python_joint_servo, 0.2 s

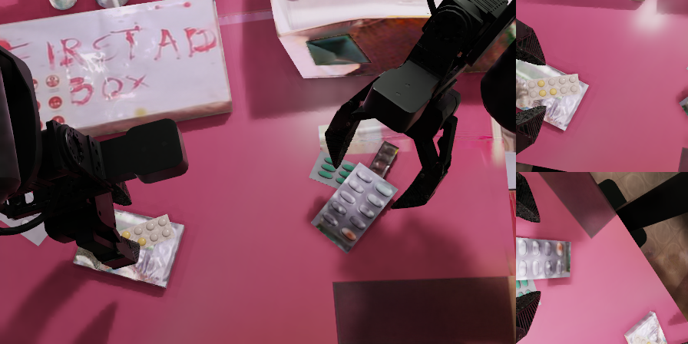R joints -66 -37 70 -76 -11 -15 98, 403 -124 62, -46 29 -84, 61 79 -6, 80. L joints 54 134 48 -126 92 52 -6, 351 155 68, 4 -18 -98, -96 -26 1, 50. Camera 156 -7 856, 32 1 -95, 3 -100 0
right.servo_j([-1.144, -0.649, 1.230, -1.324, -0.197, -0.270, 1.703])
right.gripper.move(0.080)
left.servo_j([0.935, 2.346, 0.833, -2.198, 1.598, 0.910, -0.103])
left.gripper.move(0.050)

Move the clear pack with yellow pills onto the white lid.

left.servo_j([0.955, 2.384, 0.849, -2.174, 1.683, 0.919, -0.028])
left.gripper.move(0.049)
